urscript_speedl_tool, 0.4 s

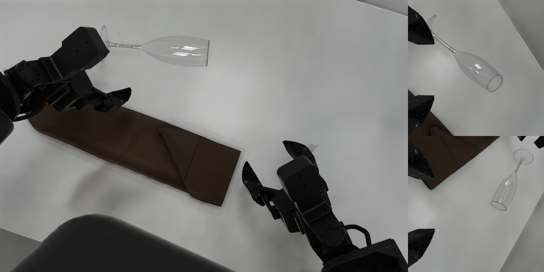R 115 867 118, -30 69 65, 88 -7 48, 72. L -166 859 274, 44 82 36, 50 11 -86, 75. Camera 966, 0 98 18, 100 0 0

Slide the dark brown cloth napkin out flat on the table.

speedl(in_tool([0.048, -0.064, 0.066, 0.37, -0.11, -0.34]), a=5) # right
rq_move(119) # right
speedl(in_tool([0.009, -0.037, 0.025, -0.25, -0.24, 0.33]), a=5) # left
rq_move(108) # left
